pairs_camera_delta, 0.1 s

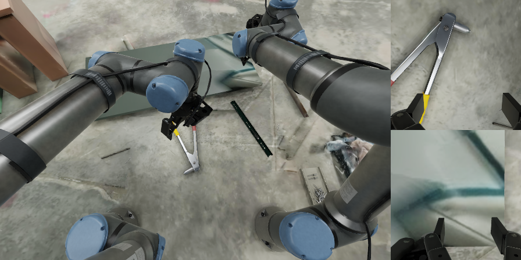R 262 -329 817, -5 25 97, 97 -22 11, 56. L -64 8 633, -16 65 74, -64 50 -58, 88. Camera 754, 0 -41 -91

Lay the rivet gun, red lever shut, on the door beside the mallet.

R: position x=+76 y=+18 z=-1 rotation rx=+0.6 ry=+0.0 rz=+0.0 | L: position x=+37 y=+29 z=+47 rotation rx=+0.6 ry=+3.5 rz=+17.1
